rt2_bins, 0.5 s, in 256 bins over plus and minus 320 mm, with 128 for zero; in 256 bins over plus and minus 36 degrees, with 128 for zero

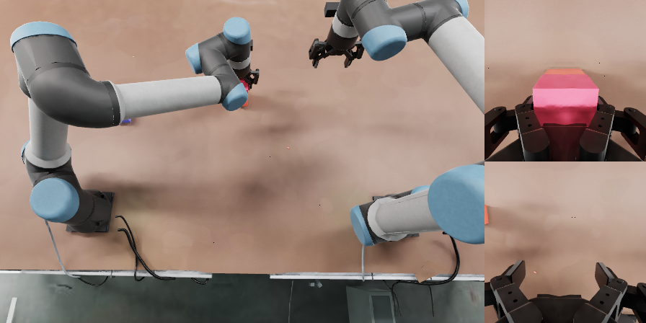R 411 -265 287, 0 0 -100, 2 -100 0, 85. L 457 13 91, 1 0 -100, 0 -100 0, 59. Camera -158 -18 1060, 32 2 -95, 2 -100 -1

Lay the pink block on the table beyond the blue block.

0 128 128 128 128 128 128 1 128 128 130 129 127 128 222
